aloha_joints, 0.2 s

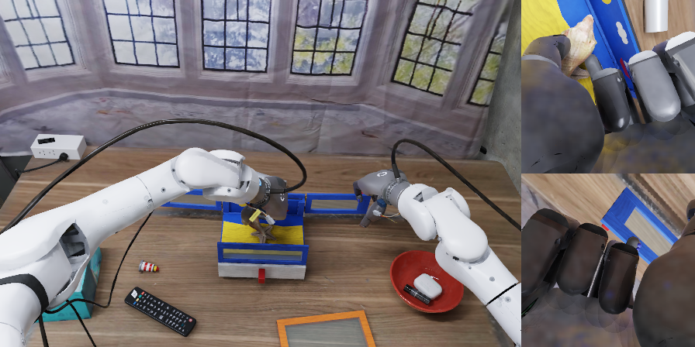R joints -32 -49 -29 -105 -51 -7 43, 644 -235 151, 17 -9 -98, -98 2 -17, 55, tips -55 -128 238, -51 -197 238, -17 -140 136, 2 -141 135, 18 -144 125. L joints -13 28 78 -78 63 -35 -31, 639 22 128, 48 44 -76, 52 -84 -16, 19, tips -57 150 226, -57 180 226, -28 144 137, -6 148 132, 11 152 128. Camera -40 31 918, 72 -2 -69, 0 -100 3
[-0.232, 0.491, 1.356, -1.363, 1.094, -0.616, -0.541, 0.20, -0.057, 0.150, 0.226, -0.057, 0.180, 0.226, -0.028, 0.144, 0.137, -0.006, 0.148, 0.132, 0.011, 0.152, 0.128, -0.558, -0.855, -0.504, -1.828, -0.890, -0.126, 0.750, 0.58, -0.055, -0.128, 0.238, -0.051, -0.197, 0.238, -0.017, -0.140, 0.136, 0.002, -0.141, 0.135, 0.018, -0.144, 0.125]

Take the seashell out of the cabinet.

[-0.202, 0.564, 1.333, -1.412, 1.070, -0.566, -0.592, 0.11, -0.057, 0.149, 0.226, -0.057, 0.180, 0.226, -0.028, 0.144, 0.137, -0.006, 0.148, 0.132, 0.011, 0.152, 0.128, -0.558, -0.855, -0.504, -1.828, -0.890, -0.126, 0.750, 0.60, -0.055, -0.129, 0.238, -0.051, -0.196, 0.238, -0.017, -0.140, 0.136, 0.002, -0.141, 0.135, 0.018, -0.144, 0.125]
